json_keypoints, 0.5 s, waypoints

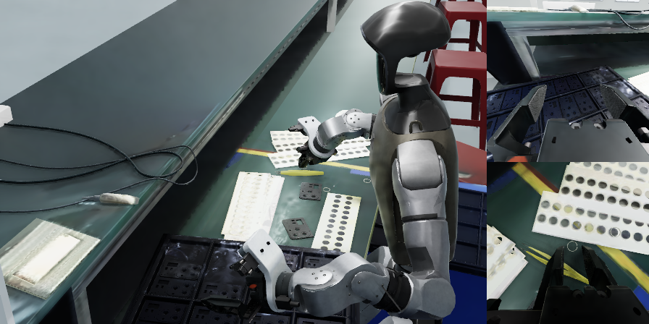R 178 -352 16, 34 -50 -80, -83 -55 -1, 26. L 295 280 152, 88 -36 -31, -37 -93 1, 82. Camera 176 995 764, 10 -87 -49, -99 -12 0
{"right": {"points": [137.6, -291.5, 111.0, 197.4, -339.1, 15.7, 159.0, -364.4, 15.4]}, "left": {"points": [188.9, 322.9, 188.5, 275.4, 232.2, 152.4, 313.7, 326.9, 150.9]}}

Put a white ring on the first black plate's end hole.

{"right": {"points": [137.6, -291.0, 104.1, 196.8, -339.0, 8.7, 159.2, -363.7, 8.4]}, "left": {"points": [188.9, 322.9, 188.6, 275.4, 232.2, 152.5, 313.7, 326.9, 150.9]}}
